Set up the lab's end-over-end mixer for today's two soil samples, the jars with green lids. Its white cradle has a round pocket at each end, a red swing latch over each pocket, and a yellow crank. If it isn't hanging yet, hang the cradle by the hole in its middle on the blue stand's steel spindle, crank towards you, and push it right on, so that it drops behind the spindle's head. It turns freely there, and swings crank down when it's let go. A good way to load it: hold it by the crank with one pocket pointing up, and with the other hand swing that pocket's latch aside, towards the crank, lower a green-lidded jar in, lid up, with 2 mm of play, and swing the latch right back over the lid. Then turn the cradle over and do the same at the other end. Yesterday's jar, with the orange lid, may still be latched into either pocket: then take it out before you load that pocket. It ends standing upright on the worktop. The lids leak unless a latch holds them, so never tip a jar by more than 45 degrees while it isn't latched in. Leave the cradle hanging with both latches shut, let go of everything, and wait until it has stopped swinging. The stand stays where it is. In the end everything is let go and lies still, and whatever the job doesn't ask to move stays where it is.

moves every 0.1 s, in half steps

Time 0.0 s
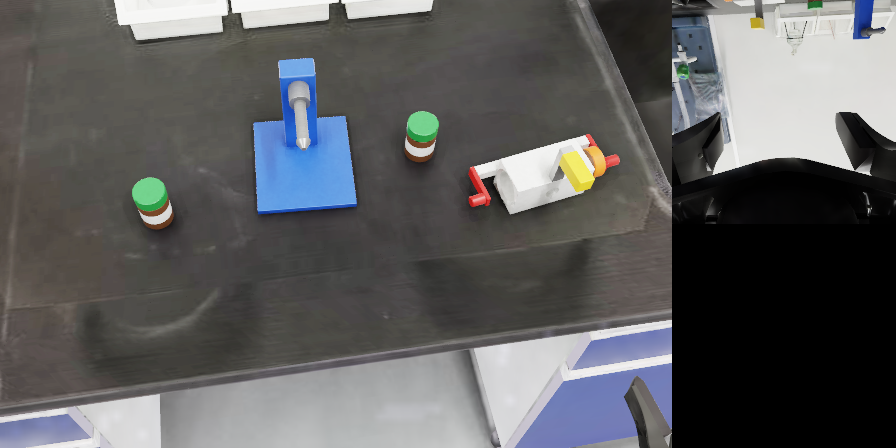C558 R578656306476508597403494477089 L433661285488520597401486491089

R483462518504492484469 L508460517496504497460
R465426536506484469469 L513422534493508495460
R445406561510478455483 L520390557493512493460
R435404578513476449500 L524378574495514493460
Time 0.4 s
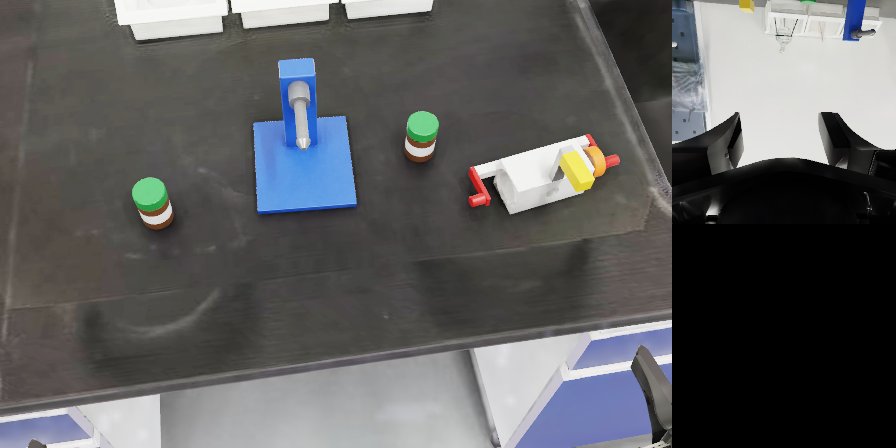C558 R572646312470511595405509469059 L435651290492527596401488495032

R428428595514476441500 L528390589495514491468
R427446603515476435500 L529402599493512493485
R426472611518476428500 L534418608493512493500
R430488615519476422500 L535426614495510491500
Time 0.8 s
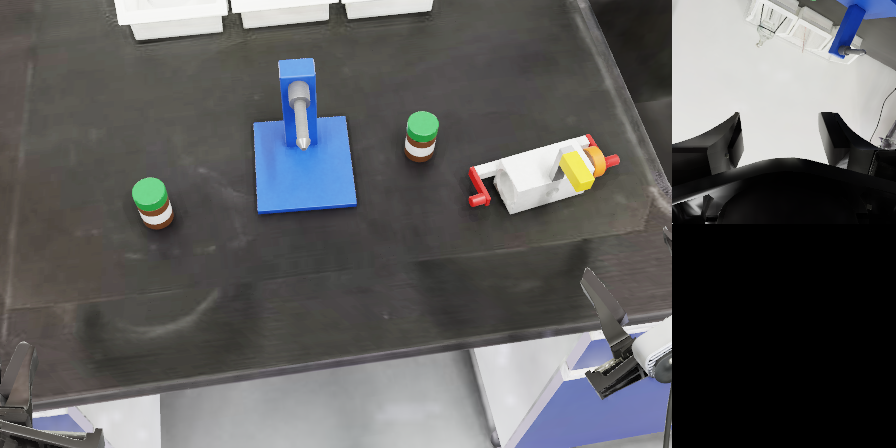C558 R561639328462518591420543458059 L439638306500534594400492503007

R434516612519474420500 L540440619497510494500
R439534609517474422500 L542448621497510494500
R461544610518476426500 L546458619499510494500
R482544613521478424500 L548466620499510494500
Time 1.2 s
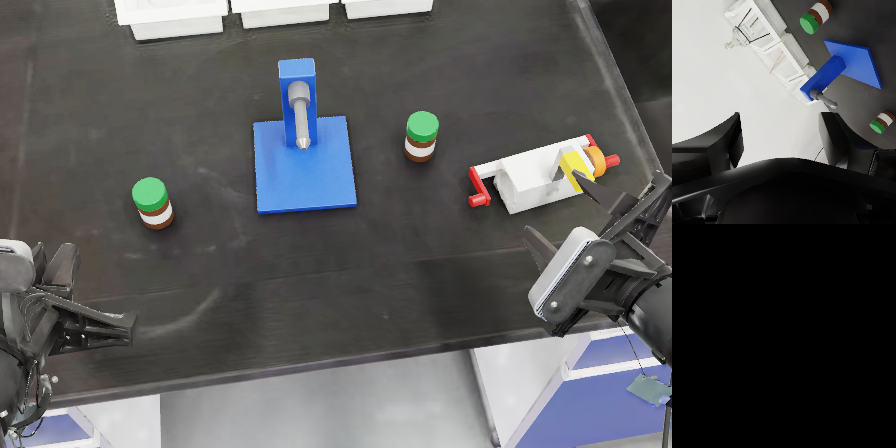C558 R552649347460533586455574450059 L445636327506542590401494509007

R515540611522482430500 L553474616501510494500
R538540608521486432500 L557478615501510494500
R533516571518490456500 L560486609501510492500
R517492535515494478500 L562490605503508492500
